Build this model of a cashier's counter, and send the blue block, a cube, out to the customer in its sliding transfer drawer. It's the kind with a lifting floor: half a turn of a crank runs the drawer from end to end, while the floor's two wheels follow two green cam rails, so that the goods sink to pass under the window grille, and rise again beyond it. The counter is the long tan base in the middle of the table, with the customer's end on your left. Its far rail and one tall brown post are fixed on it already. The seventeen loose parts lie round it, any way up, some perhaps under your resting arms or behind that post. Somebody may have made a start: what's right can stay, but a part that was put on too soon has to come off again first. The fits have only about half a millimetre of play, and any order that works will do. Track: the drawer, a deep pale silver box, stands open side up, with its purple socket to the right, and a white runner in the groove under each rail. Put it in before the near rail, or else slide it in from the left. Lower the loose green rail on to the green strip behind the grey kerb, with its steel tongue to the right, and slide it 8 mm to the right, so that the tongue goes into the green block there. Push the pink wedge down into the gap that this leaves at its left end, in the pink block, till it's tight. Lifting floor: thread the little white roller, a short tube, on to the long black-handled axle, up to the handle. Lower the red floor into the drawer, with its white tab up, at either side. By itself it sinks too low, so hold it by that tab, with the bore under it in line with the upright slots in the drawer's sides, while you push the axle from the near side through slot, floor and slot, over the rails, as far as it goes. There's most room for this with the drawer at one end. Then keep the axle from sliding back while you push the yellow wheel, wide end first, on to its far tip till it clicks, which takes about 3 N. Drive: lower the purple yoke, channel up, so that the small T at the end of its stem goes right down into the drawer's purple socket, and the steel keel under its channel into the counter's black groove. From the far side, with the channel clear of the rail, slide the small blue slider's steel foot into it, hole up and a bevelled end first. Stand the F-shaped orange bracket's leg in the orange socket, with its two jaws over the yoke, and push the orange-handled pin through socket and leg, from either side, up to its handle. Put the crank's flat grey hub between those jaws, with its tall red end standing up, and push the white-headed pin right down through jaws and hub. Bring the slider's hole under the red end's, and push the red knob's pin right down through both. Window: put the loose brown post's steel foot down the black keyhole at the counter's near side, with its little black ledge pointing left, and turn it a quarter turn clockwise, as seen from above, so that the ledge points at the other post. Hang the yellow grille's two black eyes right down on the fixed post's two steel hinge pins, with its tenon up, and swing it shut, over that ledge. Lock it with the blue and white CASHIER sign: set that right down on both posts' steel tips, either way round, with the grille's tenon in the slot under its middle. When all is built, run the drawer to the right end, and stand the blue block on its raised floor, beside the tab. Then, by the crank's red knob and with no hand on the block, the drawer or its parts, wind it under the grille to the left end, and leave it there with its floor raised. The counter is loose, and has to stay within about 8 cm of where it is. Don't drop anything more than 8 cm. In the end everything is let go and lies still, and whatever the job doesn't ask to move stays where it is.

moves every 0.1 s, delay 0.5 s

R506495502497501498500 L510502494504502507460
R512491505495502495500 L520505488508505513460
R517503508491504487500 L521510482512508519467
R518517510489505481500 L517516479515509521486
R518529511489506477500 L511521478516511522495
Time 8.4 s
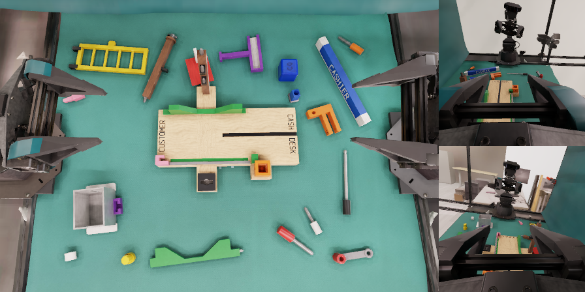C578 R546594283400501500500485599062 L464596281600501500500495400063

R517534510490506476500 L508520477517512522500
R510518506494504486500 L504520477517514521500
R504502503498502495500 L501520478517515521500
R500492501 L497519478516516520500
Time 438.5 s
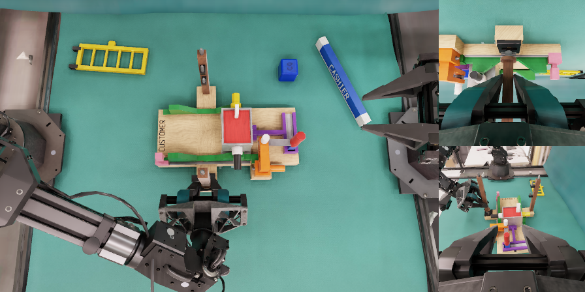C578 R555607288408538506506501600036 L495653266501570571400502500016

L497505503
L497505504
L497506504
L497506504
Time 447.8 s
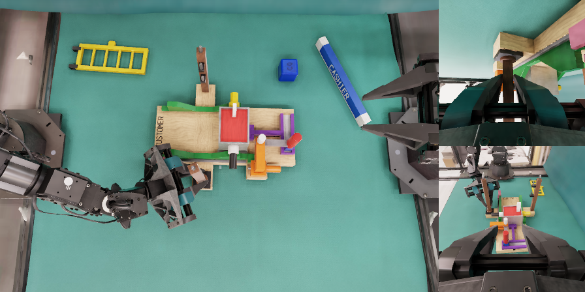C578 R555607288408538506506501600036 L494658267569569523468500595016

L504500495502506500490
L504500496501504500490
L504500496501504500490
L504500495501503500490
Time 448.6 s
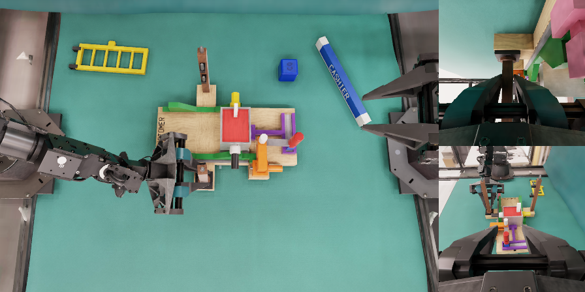C578 R555607288408538506506501600036 L496658266573569497503502600016

L504500496
L504500497
L504500496
L503500496
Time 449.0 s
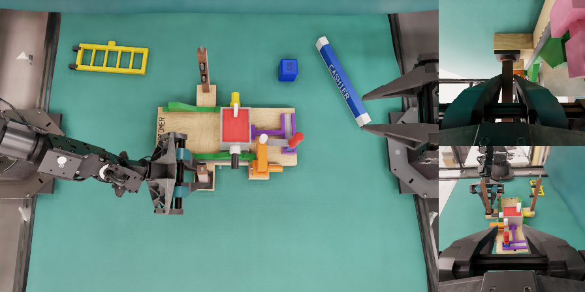C578 R555607288408538506506501600036 L496658266573569497503502600016

L503500496500506500490
L503500496500509500490
L503500495501512500490
L503499494503512501490
L503499495503509500490
L503499496500508499490
L503500496499506498490
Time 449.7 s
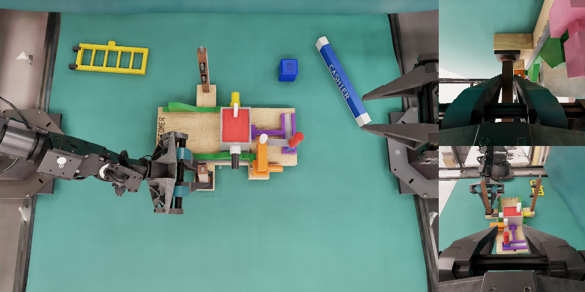C578 R555607288408538506506501600036 L496658266573569495505502600016

L504499496500505498490
L503499496501506498490
L503500497501505499490
L503500496501504499490
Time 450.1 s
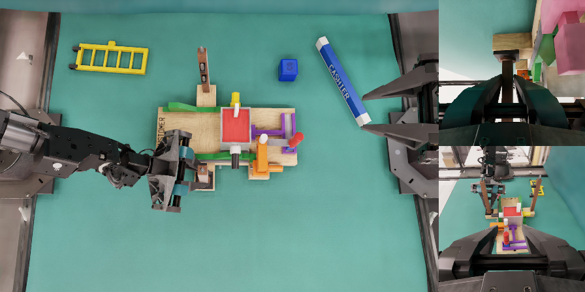C578 R555607288408538506506501600036 L496658266571570490513502599016

L503499495500504499490
L502500496500503499490
L502500496500503499490
L503499496500503499490
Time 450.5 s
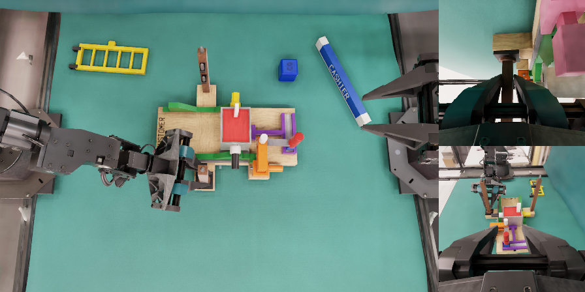C578 R555607288408538506506501600036 L496658266571569488515503599016

L503499496500503499490
L503499496500503499490
L503499497
L503499496
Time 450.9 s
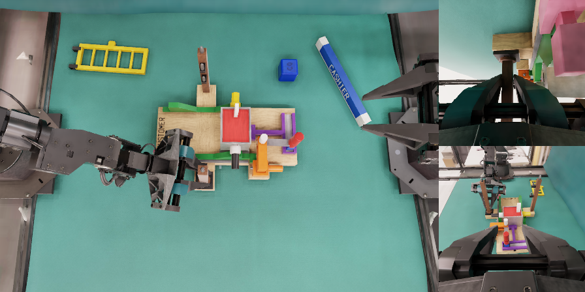C578 R555607288408538506506501600036 L496658266571569487515502599016

L502499498501501499523
L501497499501499499523
L500498499500499499517
L499499498
L498497497
L497494497
L494494497
L494494497
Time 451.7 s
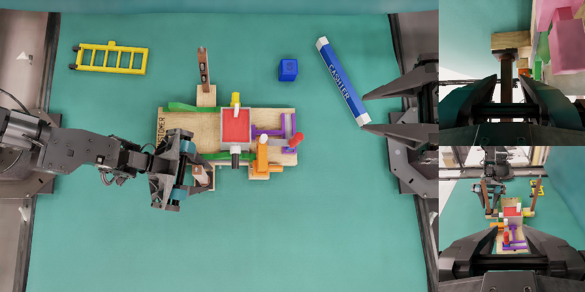C578 R555607288408538506506501600036 L496657266572568488516500599036

L493496496
L493496496
L494496496
L495496496
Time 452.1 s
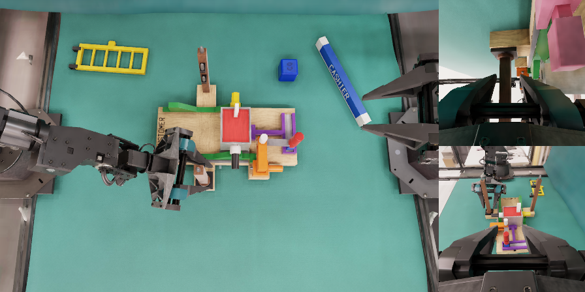C578 R555607288408538506506501600036 L496657266572568489515501599037

L495497496
L495498496
L496498495
L497498495
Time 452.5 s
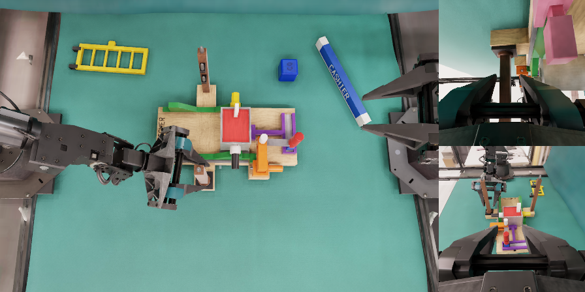C578 R555607288408538506506501600036 L495655267573568489514501599037

L497498495
L497499495
L497498496
L497498496
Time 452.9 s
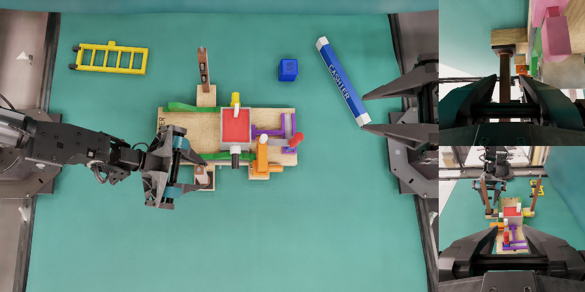C578 R555607288408538506506501600036 L494654267573568489514501599037

L498499498
L498500498
L498500498
L499500499
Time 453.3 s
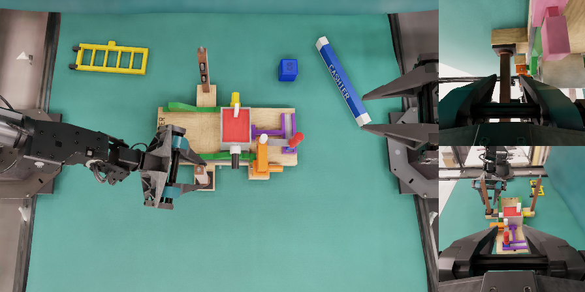C578 R555607288408538506506501600036 L494654267573568489514501599037

L498499498
L498499498
hold
hold
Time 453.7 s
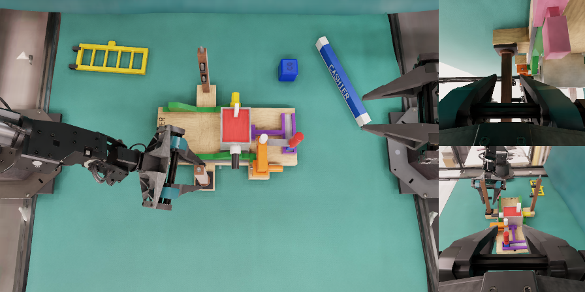C578 R555607288408538506506501600036 L493654266572568489514501599037

hold
L500499500
L499500500
L498500500
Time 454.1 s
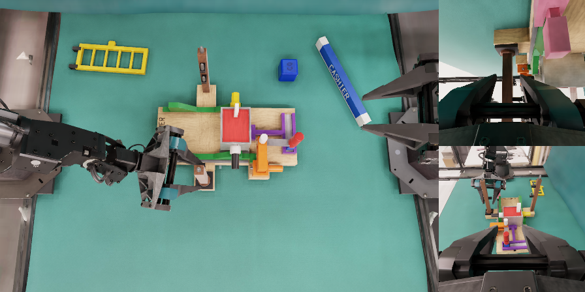C578 R555607288408538506506501600036 L493653266572568488515501599037

hold
L499499500
hold
hold
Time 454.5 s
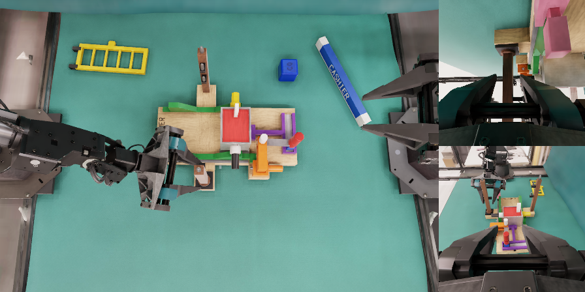C578 R555607288408538506506501600036 L492653266572568488515501599037

hold
L499500500
L499499500
hold
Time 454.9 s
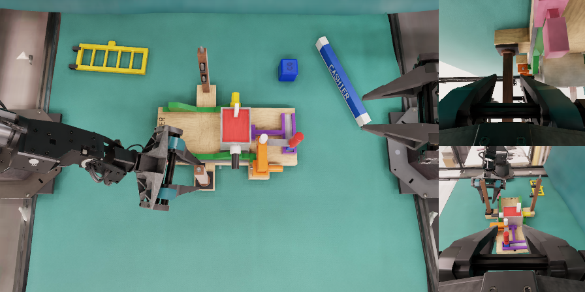C578 R555607288408538506506501600036 L492653266572568488515501599037

hold
hold
hold
hold
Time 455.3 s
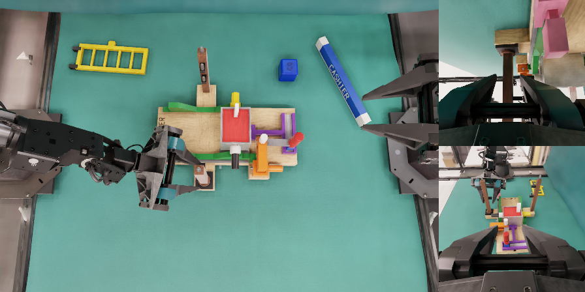C578 R555607288408538506506501600036 L492653266572568488515501599037

hold
hold
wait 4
L500499501
hold
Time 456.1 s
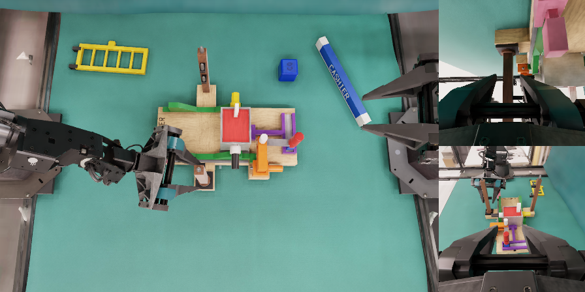C578 R555607288408538506506501600036 L492653266572568488515501599037

hold
hold
hold
hold
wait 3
